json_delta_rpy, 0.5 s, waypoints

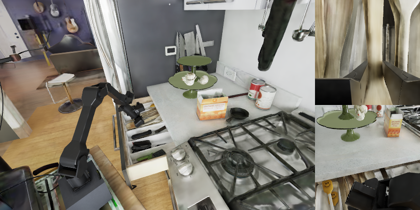R 453 244 -112, 49 -15 -86, -32 -95 -1, 17. Camera 46 -485 544, 51 67 -54, 76 -65 -9

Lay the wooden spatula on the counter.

{"arm": {"position": {"x": 0.0, "y": 0.0, "z": 12.0}, "rotation": {"roll": 0.3, "pitch": 1.6, "yaw": 0.1}, "grip": 0.00}}
